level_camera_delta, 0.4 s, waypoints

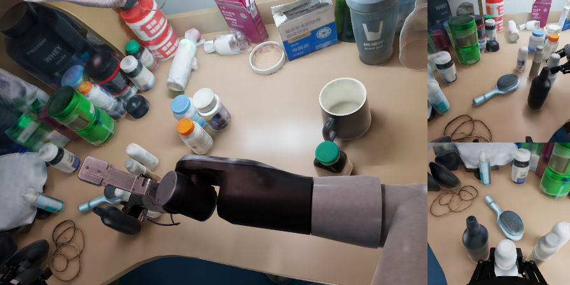R -459 589 242, -83 49 28, 32 0 95, 30. L -668 563 94, 24 57 79, 96 0 -29, 69. Camera 706, -35 81 46, 92 40 0

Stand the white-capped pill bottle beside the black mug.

R499499500501500500526 L500500500500500500501
